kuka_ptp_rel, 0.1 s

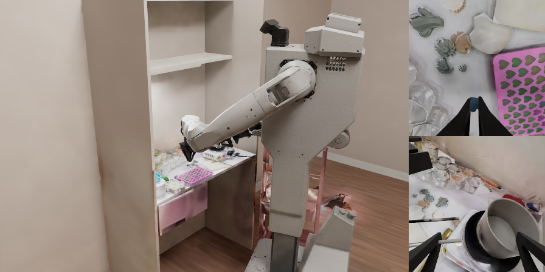R joints 32 -15 1 125 5 -28 -1, 439 -256 137, 91 0 -41, 13 -95 29, 89. L joints 54 17 -80 -75 -28 28 79, 565 -69 59, -1 -1 -100, -87 50 0, 9. Camera -230 1677 897, 35 -87 -34, -93 -38 0

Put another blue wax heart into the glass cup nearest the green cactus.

L: PTP_REL {A1 0.97, A2 0.73, A3 -0.12, A4 -0.11, A5 0.24, A6 -4.52, A7 0.35}
L: GRIP(4.5)
